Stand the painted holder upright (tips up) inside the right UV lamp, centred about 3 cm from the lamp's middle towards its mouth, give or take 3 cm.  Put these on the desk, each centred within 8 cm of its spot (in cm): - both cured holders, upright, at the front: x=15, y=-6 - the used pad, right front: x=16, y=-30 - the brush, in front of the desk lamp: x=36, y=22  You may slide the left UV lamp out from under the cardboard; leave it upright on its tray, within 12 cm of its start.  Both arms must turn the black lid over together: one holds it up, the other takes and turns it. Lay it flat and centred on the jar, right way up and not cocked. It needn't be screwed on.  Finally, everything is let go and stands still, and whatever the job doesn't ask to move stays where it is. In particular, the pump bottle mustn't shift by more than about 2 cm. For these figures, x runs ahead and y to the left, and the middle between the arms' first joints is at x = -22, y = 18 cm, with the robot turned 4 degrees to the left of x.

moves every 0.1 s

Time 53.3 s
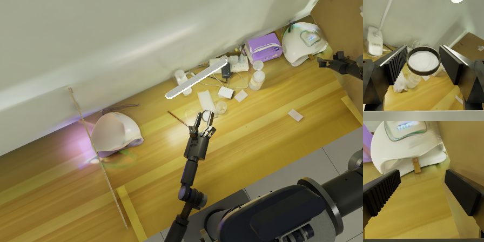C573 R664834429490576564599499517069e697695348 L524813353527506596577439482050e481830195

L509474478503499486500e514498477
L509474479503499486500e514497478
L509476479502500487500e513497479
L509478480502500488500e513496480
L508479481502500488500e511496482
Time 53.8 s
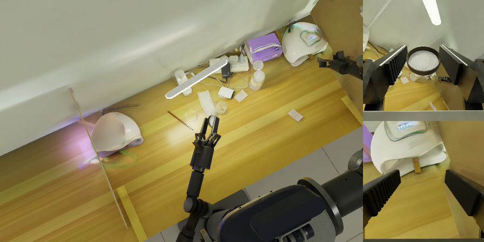C573 R664834429490576564599499517069e697695348 L529799343525494597560423480050e488829185

L508483483501501490500e510496484
L507484485501501491500e509496486
L507486487501501492500e508496488
L506490490501501495500e506497491
L504492492501501496500e504498493
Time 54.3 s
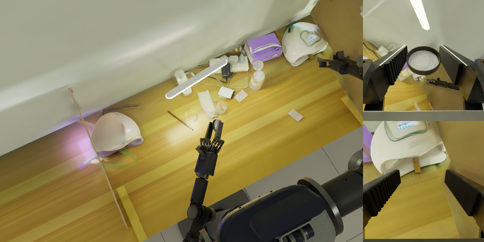C573 R664834429490576564599499517069e697695348 L532792337525489596549416477050e492827179

L503496495e502499495
L502499498e501499498
L502499499
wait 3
R493503495498501504500e503502499
R474510480493504513500e507504497
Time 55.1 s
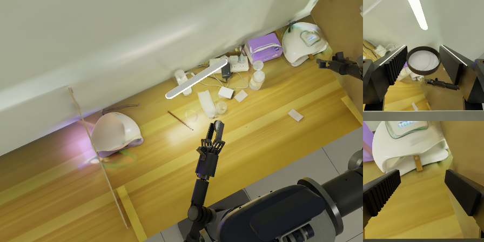C573 R661835426487577562599505515069e698695348 L532791336525488596548416477050e492827178

R451514463487507524500e510506495
R430509450482510533500e513508493
R417498443478512538500e515509492
R410484441475512540500e516510491
R415470445475510538500e515510491
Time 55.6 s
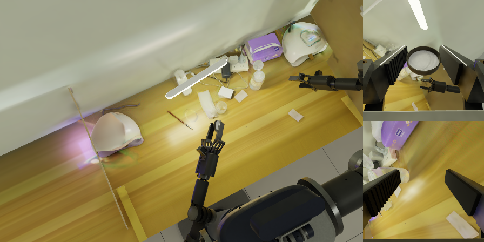C573 R621834397445575536574564480069e704699345 L532791336525488596548416477050e492827178

R427461456478509534500e513509492
R447463468483506525500e510507494
R470475482489504515500e506504495
R489490493496501505500e503502498
hold
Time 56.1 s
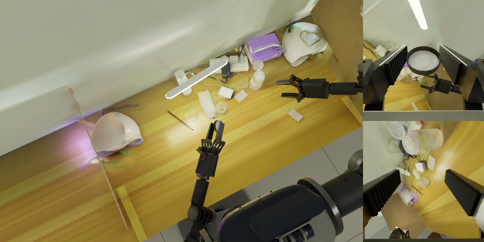C573 R601821384426562525549576457069e708702342 L532791336525488596548416477050e492827178

hold
hold
hold
R494500495499499502500e499502502
R477499480494497505500e491504511
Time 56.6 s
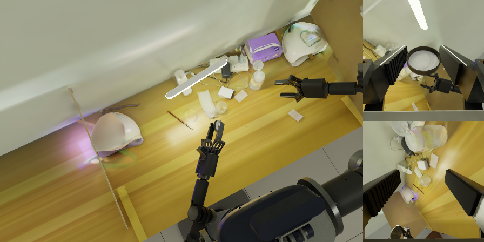C573 R598820383424560523547577457069e707703344 L532791336525488596548416477050e492827178

R458499461487494509500e479506523
R441495445481491514500e467512534
R433490435477491517500e459520540
R428482431474492520500e454530542
R428476434472494522500e452541541
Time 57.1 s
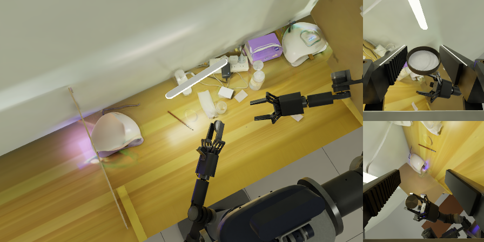C573 R565810352407535492531568433069e689712360 L532791336525488596548416477050e492827178

R435471444472498523500e454548535
R446472457474500521500e457551527
R458476469477502517500e464547519
R470483481482503512500e473539512
R483491488489501507500e484525506
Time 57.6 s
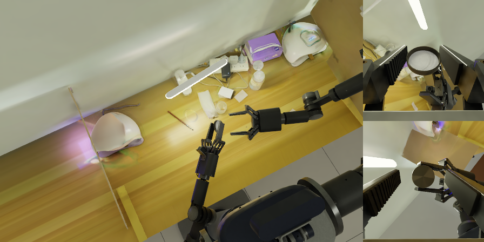C573 R542796335401499488510542410069e671733371 L532791336525488596548416477050e492827178

R494499494496500503500e493511502
R499501498
hold
hold
hold
R494499499
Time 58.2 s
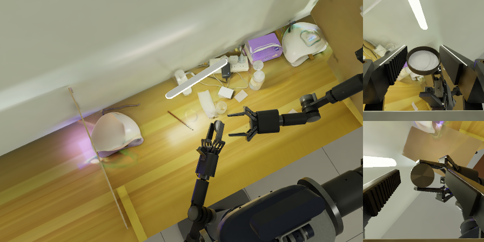C573 R540796335401497489509540409069e669736372 L532791336525488596548416477050e492827178

R488497498
R486496497
R486497497
R486497497
R487497497e485498503
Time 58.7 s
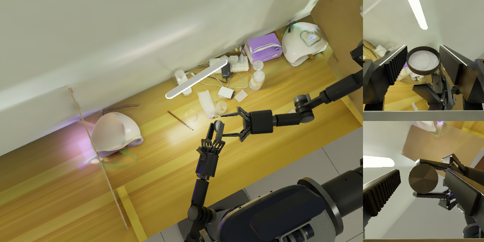C573 R533794334401497489509540409069e665737373 L532791336525488596548416477050e492827178

R490497497e485497503 Le493502502
R493498496499499500493 Le492502503
R496498498499500500493
R498499500500500500475
R499500499500500500481
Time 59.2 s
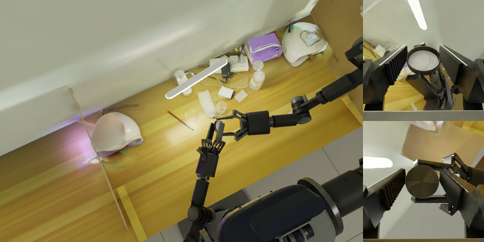C573 R531794333401497489509539408052e661737373 L532791335525488596548415477050e491827178

R500500500500500500489
R500500500501500500493
R500500500500500500493 L500500500500500500517
R500500500500500500493e494496501 L499500500500500500517e491502503
R500500500e493495501 L499499500500500500513e490503504
